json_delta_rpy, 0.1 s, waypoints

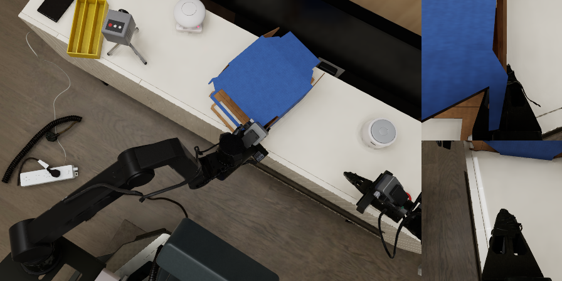R 491 -216 116, 19 89 -41, 98 -20 1, 0. L 513 2 42, 89 -30 -34, -31 -95 2, 2. Camera 277 43 869, 15 9 -98, 51 -86 0

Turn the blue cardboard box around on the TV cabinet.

{"right": {"position": {"x": -0.5, "y": -0.7, "z": -0.8}, "rotation": {"roll": -0.1, "pitch": -0.1, "yaw": 0.0}}, "left": {"position": {"x": -9.9, "y": 6.2, "z": 4.9}, "rotation": {"roll": 0.7, "pitch": 0.3, "yaw": -0.2}, "grip": 0.00}}
